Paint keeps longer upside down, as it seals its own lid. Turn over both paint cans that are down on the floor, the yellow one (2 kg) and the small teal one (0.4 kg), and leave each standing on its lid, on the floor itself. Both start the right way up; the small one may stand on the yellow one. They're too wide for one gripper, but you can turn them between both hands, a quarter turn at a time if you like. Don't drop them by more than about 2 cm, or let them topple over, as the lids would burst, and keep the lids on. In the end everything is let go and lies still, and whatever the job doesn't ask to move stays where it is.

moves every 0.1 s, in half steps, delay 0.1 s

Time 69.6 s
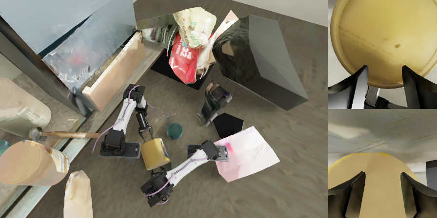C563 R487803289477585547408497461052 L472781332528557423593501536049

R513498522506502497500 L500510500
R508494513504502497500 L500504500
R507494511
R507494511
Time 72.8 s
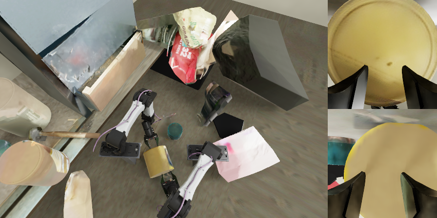C563 R504792279478569569407507464052 L483788318529561426594496534049

R506454420494504503500 L519472430476492499500
R506452420494502501500 L518472432476492497500
R510450421494502501500 L518472432476492497500
R510450421494502501500 L516472431476490497500
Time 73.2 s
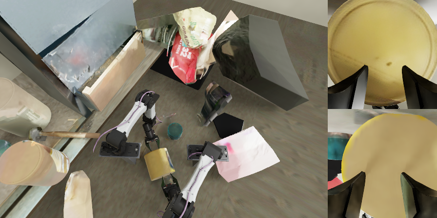C563 R505789275477567571407506464052 L485788314529560426594497534049

R512452419494504501500 L516472431476490499500
R512454419492504501500 L516474431476490499500
R512456419490504501500 L518474432476488497500
R516460419490504499500 L518474432476488497500
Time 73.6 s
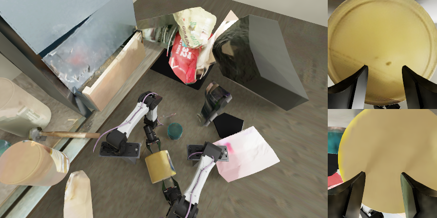C563 R505786270475565572407505463052 L487787310529559425594497534049

R518460420490504499500 L519474430476488497500
R520460422490504499500 L519474428476488497500
R521460424492504497500 L517474429476490497500
R523458426492504497500 L515476429476490497500
